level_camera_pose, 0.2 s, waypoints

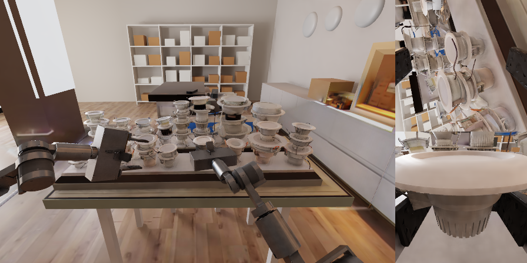R 26 384 760, -24 9 97, 97 0 24, 57. L -213 344 619, 56 43 71, -26 90 -34, 94. Base. Camera 487, 0 38 93, 100 1 0
R506596440476509597597500524057 L447586405556543571474590466094 B500500500

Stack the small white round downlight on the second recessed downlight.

R516588438480510597598500520016 L449586406548542577478591464094
